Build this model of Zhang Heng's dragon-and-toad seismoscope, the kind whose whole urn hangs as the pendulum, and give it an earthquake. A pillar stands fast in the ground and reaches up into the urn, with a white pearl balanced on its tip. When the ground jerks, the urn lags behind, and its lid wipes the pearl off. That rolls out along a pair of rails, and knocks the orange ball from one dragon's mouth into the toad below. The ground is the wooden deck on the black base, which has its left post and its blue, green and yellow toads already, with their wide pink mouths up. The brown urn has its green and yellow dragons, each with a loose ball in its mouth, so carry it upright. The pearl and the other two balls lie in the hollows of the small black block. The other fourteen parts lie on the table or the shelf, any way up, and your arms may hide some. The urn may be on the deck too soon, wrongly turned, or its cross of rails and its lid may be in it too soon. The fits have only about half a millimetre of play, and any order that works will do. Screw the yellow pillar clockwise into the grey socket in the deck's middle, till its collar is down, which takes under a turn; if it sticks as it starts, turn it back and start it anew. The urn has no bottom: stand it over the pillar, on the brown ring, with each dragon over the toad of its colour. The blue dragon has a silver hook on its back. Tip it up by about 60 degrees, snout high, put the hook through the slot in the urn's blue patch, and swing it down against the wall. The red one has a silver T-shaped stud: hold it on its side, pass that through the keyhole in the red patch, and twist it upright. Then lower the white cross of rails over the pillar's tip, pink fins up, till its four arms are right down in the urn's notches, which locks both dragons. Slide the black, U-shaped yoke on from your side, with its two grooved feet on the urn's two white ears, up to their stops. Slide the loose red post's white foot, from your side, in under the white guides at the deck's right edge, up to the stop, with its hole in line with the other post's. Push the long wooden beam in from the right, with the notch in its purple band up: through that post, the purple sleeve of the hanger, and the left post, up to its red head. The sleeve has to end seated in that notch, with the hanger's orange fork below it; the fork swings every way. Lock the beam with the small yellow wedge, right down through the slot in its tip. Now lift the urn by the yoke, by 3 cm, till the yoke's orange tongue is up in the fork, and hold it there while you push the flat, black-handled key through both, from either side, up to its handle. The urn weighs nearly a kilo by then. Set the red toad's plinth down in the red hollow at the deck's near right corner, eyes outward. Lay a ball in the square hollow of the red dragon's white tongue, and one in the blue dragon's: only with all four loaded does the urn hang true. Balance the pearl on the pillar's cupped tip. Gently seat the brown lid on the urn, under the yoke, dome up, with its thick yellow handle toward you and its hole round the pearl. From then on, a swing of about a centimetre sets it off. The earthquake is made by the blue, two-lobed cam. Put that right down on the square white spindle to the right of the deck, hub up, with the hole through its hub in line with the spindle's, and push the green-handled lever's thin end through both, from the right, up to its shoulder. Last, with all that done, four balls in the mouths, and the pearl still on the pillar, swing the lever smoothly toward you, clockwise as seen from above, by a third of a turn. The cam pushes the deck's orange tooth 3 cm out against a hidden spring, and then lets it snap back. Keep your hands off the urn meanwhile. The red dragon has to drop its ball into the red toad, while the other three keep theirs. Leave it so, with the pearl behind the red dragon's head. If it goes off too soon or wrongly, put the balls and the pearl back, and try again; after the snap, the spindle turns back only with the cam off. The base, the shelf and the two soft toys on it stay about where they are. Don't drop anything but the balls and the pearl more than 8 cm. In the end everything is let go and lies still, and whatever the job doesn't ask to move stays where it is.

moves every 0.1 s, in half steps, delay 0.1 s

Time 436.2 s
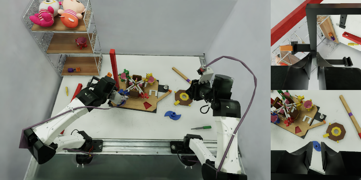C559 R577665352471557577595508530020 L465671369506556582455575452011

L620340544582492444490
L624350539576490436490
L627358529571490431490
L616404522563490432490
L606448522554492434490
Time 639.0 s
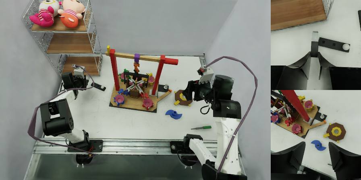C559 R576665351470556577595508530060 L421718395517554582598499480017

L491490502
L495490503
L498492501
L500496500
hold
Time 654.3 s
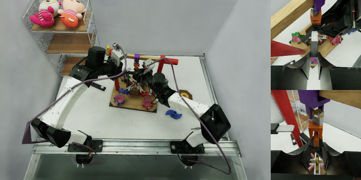C559 R507673389440503580580500560026 L489658373567552553562499422017

R498488499
R498486499505500505490
R498486499505500505490
R498486499 L502498501
R498486499
R498484499 L505498504
R498482499503500505490 L507498506502502501490
R499478502 L512498510
R499472502503500505490 L515498513504504501490
R499466502505500505490 L519496514
R498460499504498507490 L519490514506504500490
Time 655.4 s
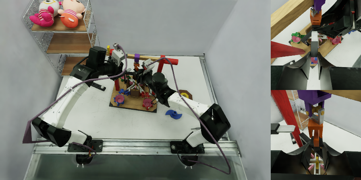C559 R507673389440505580580500560026 L490660374567554551562499421017

R498458499506498508490 L519484514509504498490
R498456499506498508490 L518478516509504496490
R499456498506498508490 L516476517509502496490
R501454498506500508490 L516474517510502494490
R501456498506500508490 L517470515512502495490
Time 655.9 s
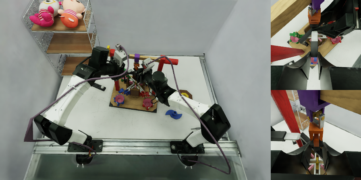C559 R507672389440505580580500560026 L491662374567556550561498421017

R501456498507500510490 L515468513512502495490
R501458498507500510490 L513466512512502495490
R501458496507500510490 L511468513512502495490
R501458496508500508490 L511468513512502495490
R501458498508500508490 L509472511510502494490
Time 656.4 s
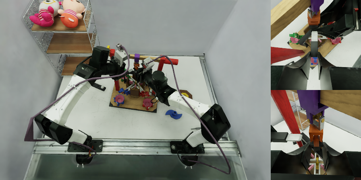C559 R506671389440505580580500560026 L492661375567554550560499420017

R501460496508500508490 L508482508507500496490
R501462496508500508490 L505492504
R503468497508500508490
R503470497507500506490
R502474499507500506490 L498504499
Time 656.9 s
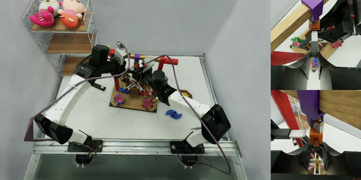C559 R507669389440503580580501560026 L494658376569550552560501420017

R500480500505500505490 L498504499
R499486502505500504490 L498504499
R499490502 L498504499
R499492502 L498504499
R499492502 L498504499
R499492502 L498504499
R499490502 L498504499
R499492502 L498504499
R499492502 L498504499
R499490502 L498504499
R499490502
R499490502
R499490502
R499490502 L498504499
R499490502 L500504500498500501490
R499490502 L502504501497498503490
R499490502 L502504501
R499488502 L504504501
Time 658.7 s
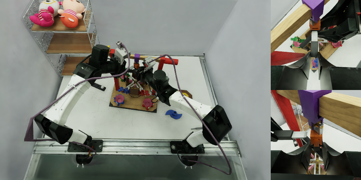C559 R507667389440502580580501560026 L493658376568551553560502420017

R499488502 L504502499
R499488504
R499488502 L502498499
R499488502 L503496497
R499488502 L503496497
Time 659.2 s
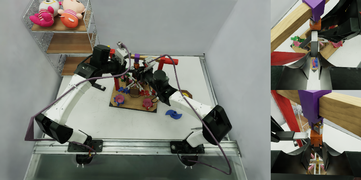C559 R507667389440502580580501560026 L494659376567552552561502421017

R499488502 L501492498
R498488501 L500490500
R498488501 L498492499
R498488501
R498488501
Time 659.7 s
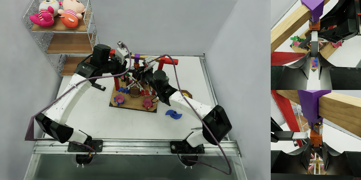C559 R507667389440502580580501560026 L494658376567552552561501420017

R498488501
R498488501
R498488501
R498488501 L499500502
R498488501 L501500502
R498488501 L503502503
R498488501 L505502504
R498488501 L507502506
R498488501 L507504506
R498488501 L507502506
R498488501 L505498504
R498488501 L505496504
R498488501 L505496504
R498488501 L505496504
R498488501 L505496504
R498488501 L503496503
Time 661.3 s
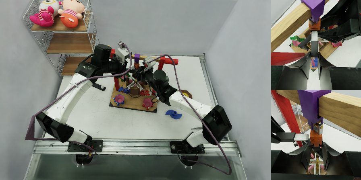C559 R507667389440502580580501560026 L494659376567553552561501420017

R498488501 L501494502
R498488501 L501494502
R499488502 L501494502
R499488502 L501494502
R498488501 L501496502
R498488501
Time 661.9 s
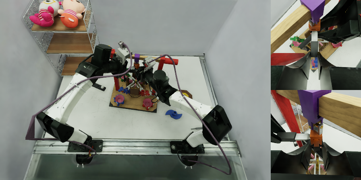C559 R507667389440502580580501560026 L495659377567552552561501420017

R498488501
R499488502
R499488502
R498488501
R499488502
R499488502 L502500501501502498490
R499488502 L504500501
R499488502 L506500502
R499488502 L508502502
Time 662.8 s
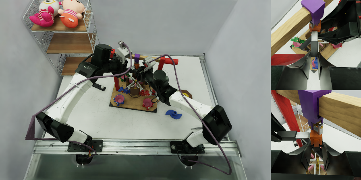C559 R507667389440502580580501560026 L495658377568551553561502421017

R499488502 L508504502
R499488502 L510504503
R499488502 L508502502
R499488502 L506500502
R499488502 L504498499
